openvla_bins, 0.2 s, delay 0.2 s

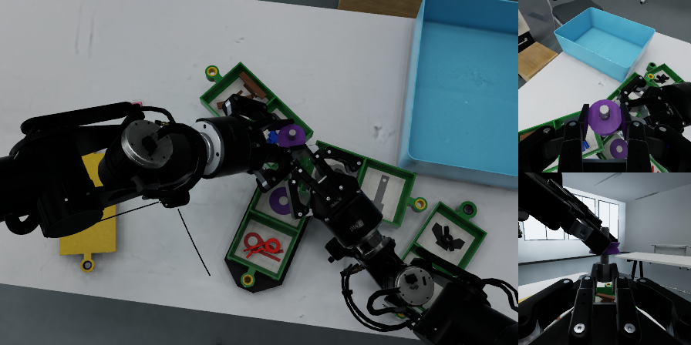R 50 -36 859, -64 -76 0, 75 -63 17, 21. L 46 -50 821, 70 -13 70, 40 88 -24, 39. Camera 1019, 0 -25 -97

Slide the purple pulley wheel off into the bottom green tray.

128 128 128 128 128 128 0 128 124 113 128 128 128 0
